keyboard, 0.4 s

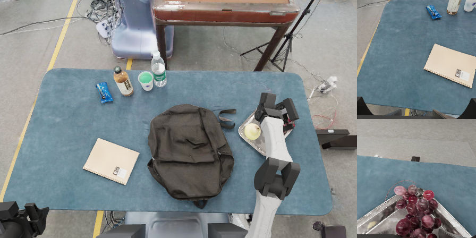R 482 862 334, 85 53 8, 11 -1 -99, 74. L -424 641 -38, -10 69 72, 99 7 8, 50. Camera 878, 0 92 38, 100 0 0

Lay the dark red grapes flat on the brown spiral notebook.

R> r1 x1 L> x1
